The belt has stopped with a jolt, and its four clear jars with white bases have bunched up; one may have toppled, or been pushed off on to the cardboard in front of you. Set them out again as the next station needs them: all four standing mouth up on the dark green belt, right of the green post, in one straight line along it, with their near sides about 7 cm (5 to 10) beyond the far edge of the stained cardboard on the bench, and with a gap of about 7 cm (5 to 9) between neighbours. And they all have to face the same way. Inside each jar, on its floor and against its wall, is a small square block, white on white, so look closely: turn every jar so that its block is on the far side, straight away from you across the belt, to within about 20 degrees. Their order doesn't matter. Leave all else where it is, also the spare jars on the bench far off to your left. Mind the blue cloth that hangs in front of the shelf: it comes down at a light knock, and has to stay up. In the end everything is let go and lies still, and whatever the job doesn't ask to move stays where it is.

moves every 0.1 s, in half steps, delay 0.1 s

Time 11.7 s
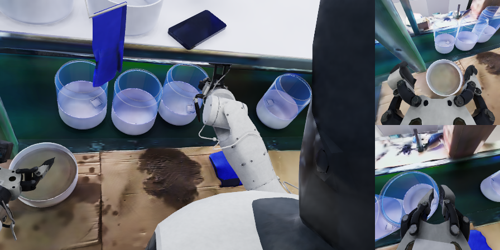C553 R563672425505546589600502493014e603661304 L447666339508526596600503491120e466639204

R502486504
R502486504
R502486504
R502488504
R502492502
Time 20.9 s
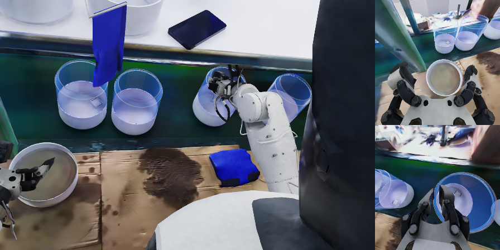C553 R564671424463551578592508539011e614660305 L447666339508526596600503491120e466639204

R567504475498448498490
R565504481500454498490
R562500487500460500490
R543500493500472500490
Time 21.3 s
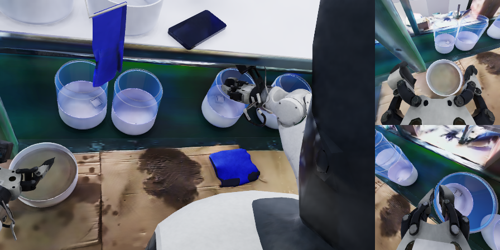C553 R575671418437552559571507570011e629656307 L447666339508526596600503491120e466639204

R534500500500484500490
R514508498498492500490
R508516501
R502516498
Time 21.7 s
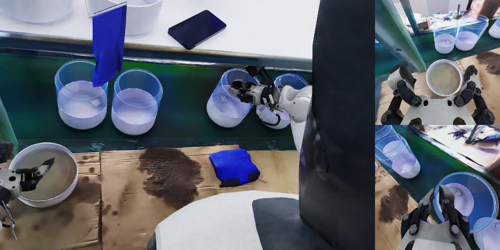C553 R580672417432552551564507577010e634653309 L447666339508526596600503491120e466639204

R500512498e516492500
R498508498500498500526e516492500
R502508498498500500526
R502502500498500500521
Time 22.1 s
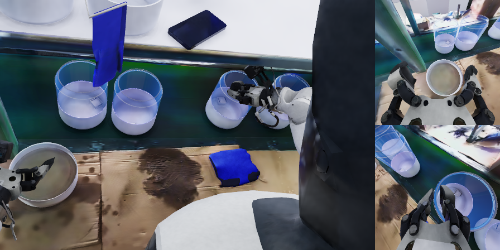C553 R580674417432552551563507577022e635652309 L447666339508526596600503491120e466639204

R502506498498500500505
R502506498
R502506496
R502506498
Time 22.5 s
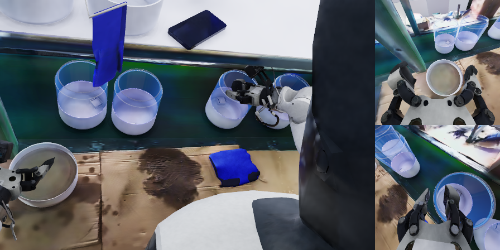C553 R580673418432552551563507577035e635652309 L447666339508526596600503491120e466639204

R502482498511500505509
R500460500525500509509
R500454498523500513506
R500460498516500516500
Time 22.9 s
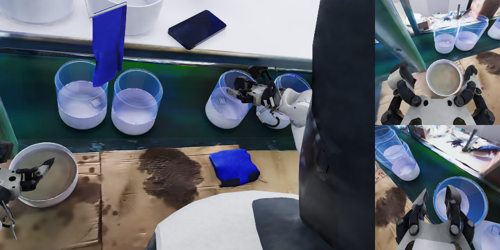C553 R580669418429543556563502578043e636653307 L447666339508526596600503491120e466639204

R479476492509496511500e513498493
R455494485502492504500e510494501
R419502473500482498500
R395496466500478500500
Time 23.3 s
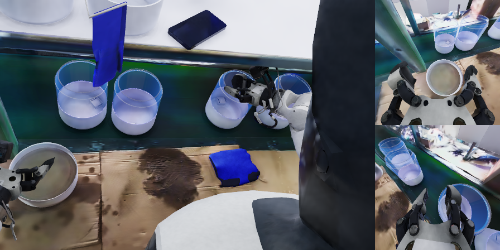C553 R574665416425536555560502580044e637653306 L447666339508526596600503491120e466639204

R381494462500476500500
R381496462502476500500
R381494462502476500500e469494529
R383496463500476502500e468490531
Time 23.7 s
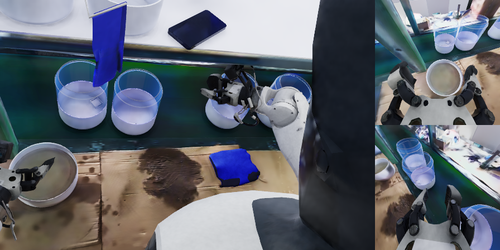C553 R552665408417537542546502589044e630654309 L447666339508526596600503491120e466639204

R385496465500476500500
R383498463500476500500
R381496462500476500500
R383498463500476500500
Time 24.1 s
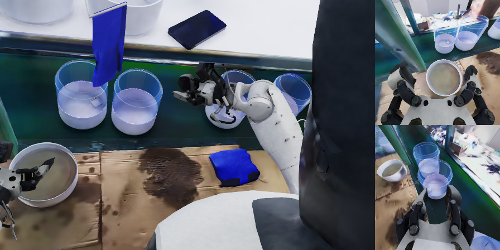C553 R530665401411537528531502595044e622652315 L447666339508526596600503491120e466639204

R383496465500476500500e449474541
R383496465500476502500e447468542
R409496472502480500500
R430498476502484500500
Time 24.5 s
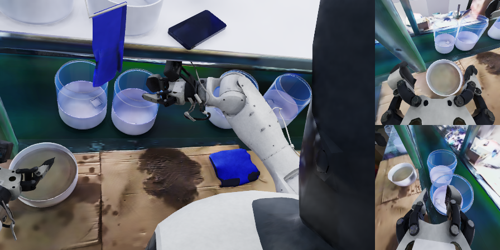C553 R508665394408536513515502599044e612648322 L447666339508526596600503491120e466639204

R465498490500492500500
R486498496e497490510
hold
hold
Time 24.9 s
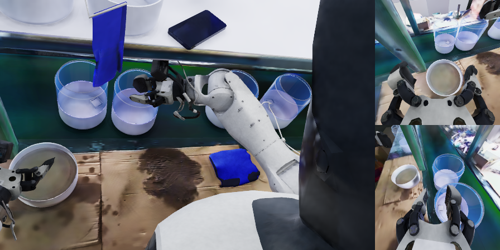C553 R501665391407536508509502600044e607646325 L447666339508526596600503491120e466639204

hold
hold
R498514500499502490500
R498532500498502482500
R494538495499498478500
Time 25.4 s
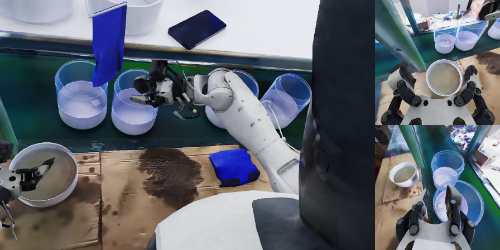C553 R502667392409541509511502599044e607645325 L447666339508526596600503491120e466639204

R496540498499498476500
R496530498500500486500e500484514
R496520498e509488511
R502514500500500498460
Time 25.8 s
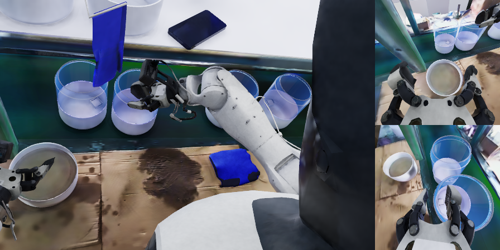C553 R501674391414551508511502599044e606643327 L447666339508526596600503491120e466639204

R502506500500500498460
R500500500500500500468
R500502498500500498488
R500502498500500498488
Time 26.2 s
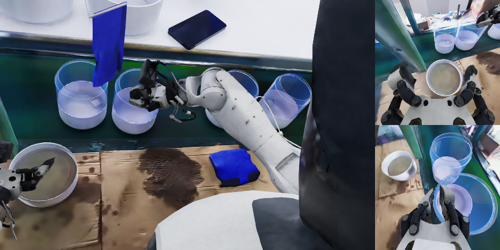C553 R501675391415551509511502599012e607642328 L447666339508526596600503491120e466639204

R500504498500498500488
R500494500
R500486500
R500480500
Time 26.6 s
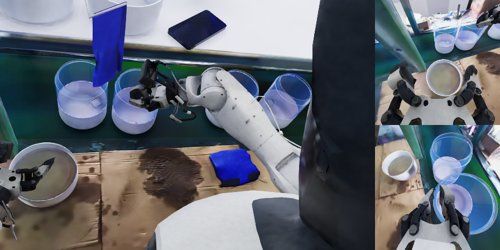C553 R501675391415552508510502599012e607642328 L447666339508526596600503491120e466639204

R500474502
R498476502
R496482502
R496488502
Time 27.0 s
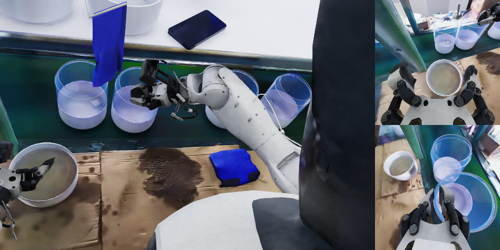C553 R502673391415552508510502599011e607642328 L447666339508526596600503491120e466639204

R498490502
R498490502
R498492500
R498494500
hold
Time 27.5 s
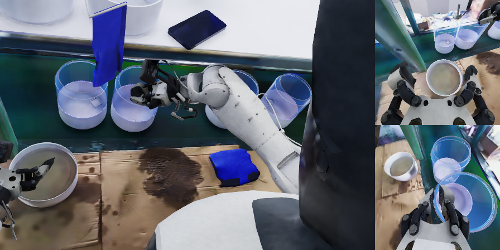C553 R501672391415552508510502599011e607642328 L447666339508526596600503491120e466639204

hold
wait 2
R503500506500512500490
R505500511500524500490
R512504515498538500490
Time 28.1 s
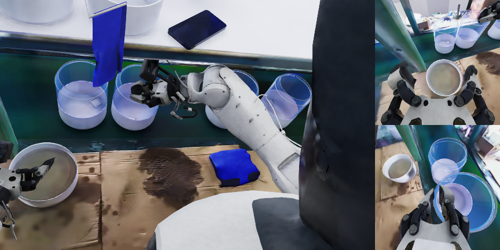C553 R502671393415551513517502599011e608643327 L447666339508526596600503491120e466639204

R516506522496548500490
R517504524496550500490
R517504524498550502490
R517502526498550502490
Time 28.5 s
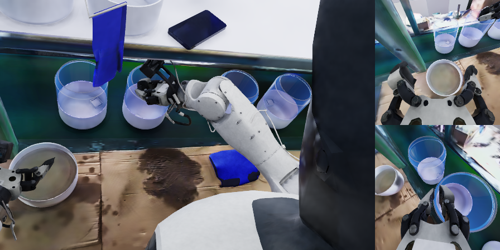C553 R505671400425552541550503587011e609649321 L447666339508526596600503491120e466639204

R517502526498550502490
R519502530498550502490
R520502533498550502490
R524502537498550502490
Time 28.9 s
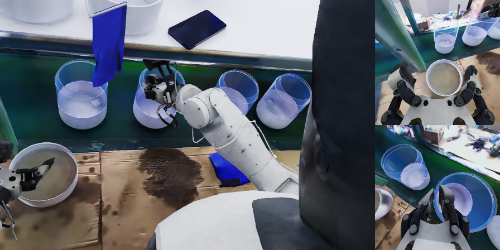C553 R510671408446552566579505561011e605653317 L447666339508526596600503491120e466639204

R528504537500552500490
R532506540500552500490
R532504540498550500490
R530500538500544500490
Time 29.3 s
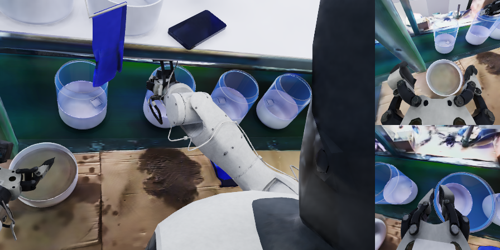C553 R517671417474552582596505527011e595652316 L447666339508526596600503491120e466639204

R528498533500540498490e438480497
R521500525500528498490e448486494
R511504513498518502490
R507512507494510499490
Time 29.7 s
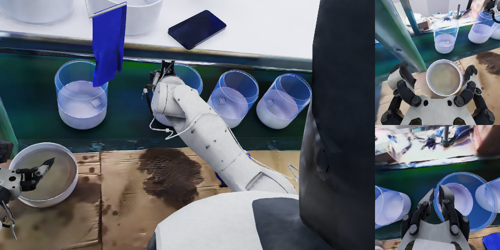C553 R523671423495552585600505502011e585649316 L447666339508526596600503491120e466639204

R500516502490502499490
R498514500494500499490
R498512498
R496508498500500498526e489504489
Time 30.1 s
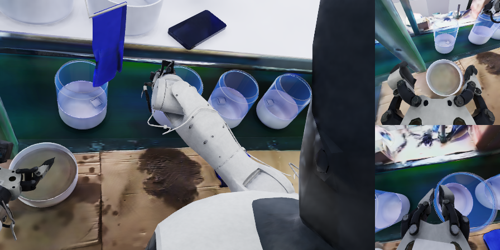C553 R524673424498555583600505499011e583647316 L447666339508526596600503491120e466639204

R496508496498498498526e489504491
R496508496498498500521
R501510494498500500505
R498508496
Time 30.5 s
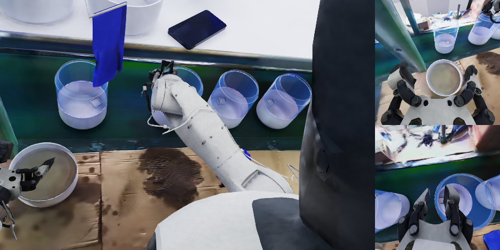C553 R523673424497555584600505500035e582648315 L447666339508526596600503491120e466639204

R498506496
R498506496
R500484498513500495509
R500460500527500491509
R498454500531500495506
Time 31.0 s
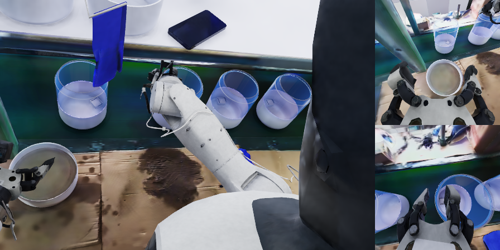C553 R523671424499550587600503500041e582649314 L447666339508526596600503491120e466639204

R500460498526500499500
R505480493514488500500
R505496489504478500500e537530478
R514504481500460500500e569540474
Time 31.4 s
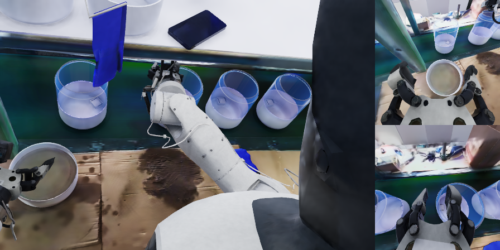C553 R523664423494536593600502506044e587653311 L447666339508526596600503491120e466639204

R517502474500446500500
R529502473500442500500
R527500473500442500500
R527498473502444500500
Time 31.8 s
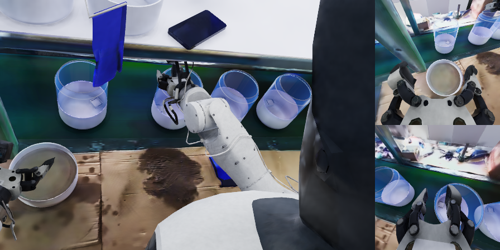C553 R524665417457537583589502545044e603658308 L447666339508526596600503491120e466639204

R527498475502444500500
R527500477502442498500
R528498481502442498500
R528498481500444498500
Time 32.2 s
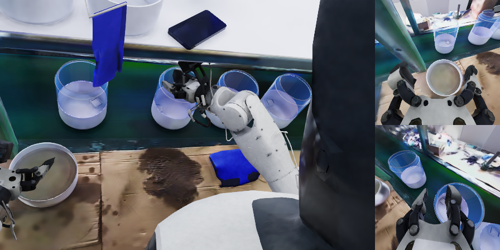C553 R527665409425536556561502579044e619656311 L447666339508526596600503491120e466639204

R526496481500444498500
R521496488502456500500
R519498496500468500500
R510500499500484500500
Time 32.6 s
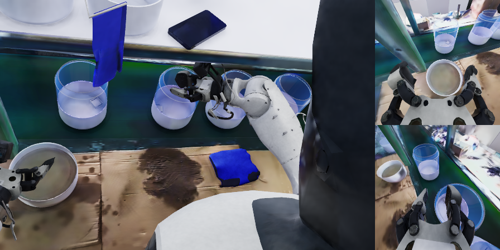C553 R531665404410536525528502596044e624649319 L447666339508526596600503491120e466639204

R505498507
hold
Re508494503
Re508494503
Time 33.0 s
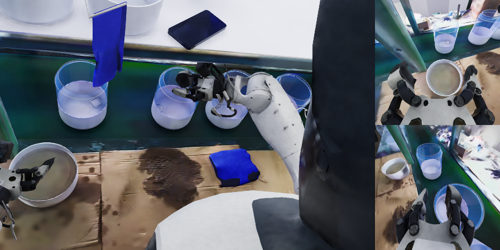C553 R531665404409536522524502597044e624647321 L447666339508526596600503491120e466639204

R504500502
hold
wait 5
R504518500497500490500
R506534501496500481500
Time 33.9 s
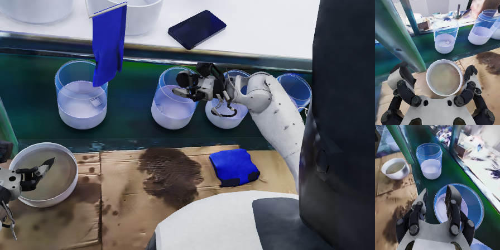C553 R532665404410537522524502597044e625646322 L447666339508526596600503491120e466639204

R504542500495500475500
R502544498495500475500e504478519
R496530498498498486500e506482515
R500524500501498494500
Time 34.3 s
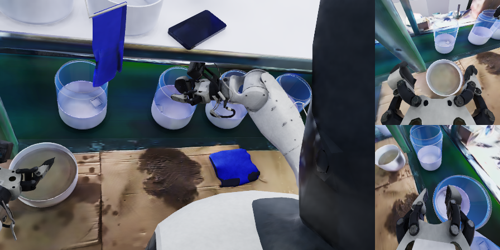C553 R533673404416551520525502597044e625644324 L447666339508526596600503491120e466639204

R502512500500500498460
R500506498500500500460
R498502496500500500468
R500504498498500500487
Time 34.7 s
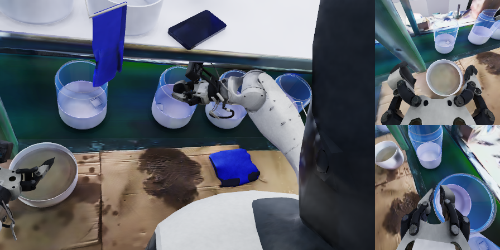C553 R533675404417552520524501597013e625643325 L447666339508526596600503491120e466639204

R500504498498500500488
R500504498500500500488
R500496498
R500488498
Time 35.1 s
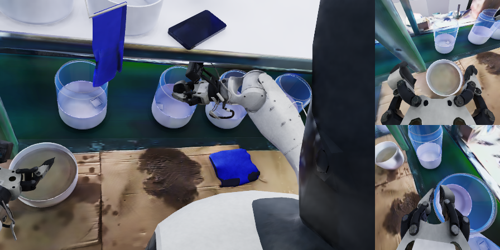C553 R533675404417551520525501597013e625643325 L447666339508526596600503491120e466639204

R500480500
R500474502e515482512
R498476504e513482512
R498484504502498500491
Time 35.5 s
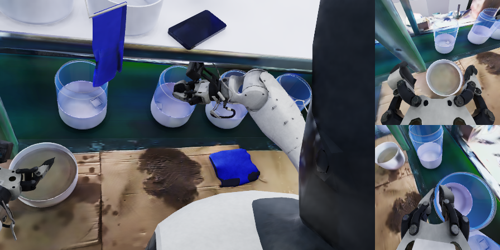C553 R533673404417552520525502597010e626642325 L447666339508526596600503491120e466639204

R496488502502498502491
R496488502502500502491
R496490500
R496490500
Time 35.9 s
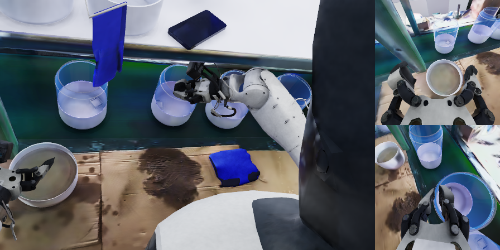C553 R533672404417553520524501597010e627641326 L447666339508526596600503491120e466639204

R500494502
R500494502
R500496502
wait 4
R494500503498510500491
R487500507496522500491
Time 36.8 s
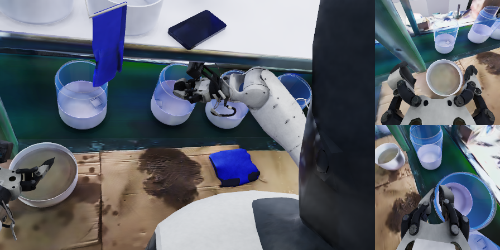C553 R533672405417552522526501596010e627641325 L447666339508526596600503491120e466639204

R477500505496538502491
R471502507494548503491
R465502504493552505491
R465502510493554505491
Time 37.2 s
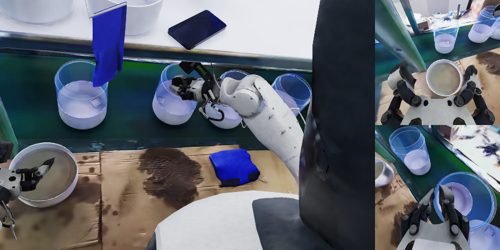C553 R530671409427552545555505584010e625646321 L447666339508526596600503491120e466639204

R466502512495554506491
R468502515495554506491
R470504515498554504491
R472504519500554502491
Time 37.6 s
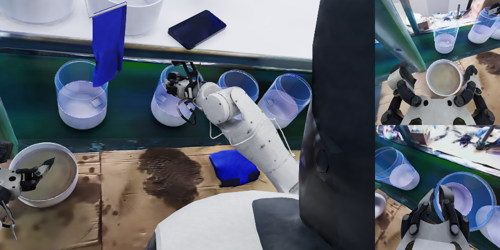C553 R525671414450552570584509553010e614651318 L447666339508526596600503491120e466639204

R477504522498554500491
R481502526498554500491
R485498524500548500491e396484494
R488500521500542500491e398478490
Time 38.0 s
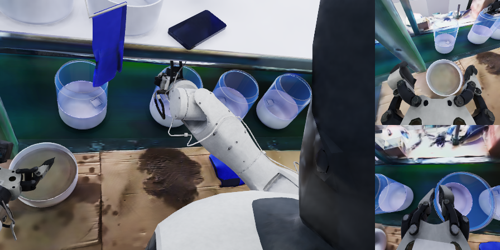C553 R523671421482552584598509515010e597650318 L447666339508526596600503491120e466639204

R490504513498530502491
R493502507498518500491
R498508504498508498491
R496516500e476500485
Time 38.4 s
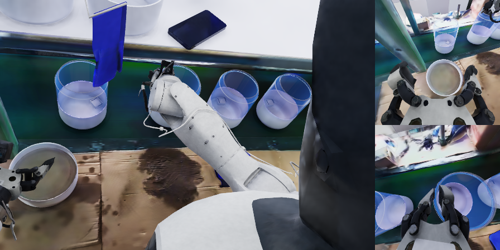C553 R522672424498552585599510496010e584647317 L447666339508526596600503491120e466639204

R496518498e480506482
R495520493
R496512496498500500527 L503498523500498500460
R498510496498500500527 L507498545498498500460
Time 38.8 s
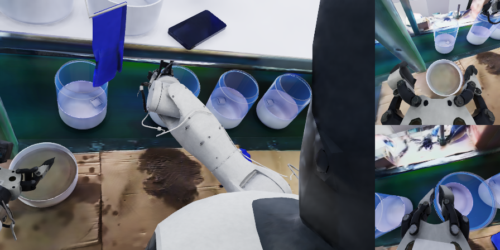C553 R522673424499552585599510495011e581647315 L447666339507526596600503492115e466640206

R498488496509500489530 L514494576498498500460
R498466498520500480514 L515490594498496500460
R494458495526500485507e490510481 L517488603498496500467
R498458498525500495500e489516473 L515488602498496500481
